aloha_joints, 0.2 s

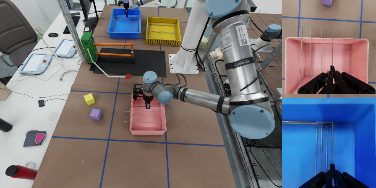R joints 79 -68 43 -54 133 14, 625 -834 35, 0 -1 -100, 2 -100 1, 4. L joints -50 -73 -113 -118 -123 -54, 345 577 118, 0 0 -100, 5 -100 0, 4. Camera 386 1100 1007, 1 -58 -82, -100 -4 2
[-0.872, -1.267, -1.979, -2.068, -2.142, -0.945, 0.04, 1.383, -1.192, 0.745, -0.946, 2.319, 0.245, 0.04]

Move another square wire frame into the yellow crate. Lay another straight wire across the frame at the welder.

[-0.928, -1.246, -2.058, -1.980, -2.174, -0.893, 0.00, 1.449, -1.242, 0.936, -1.147, 2.330, 0.159, 0.00]
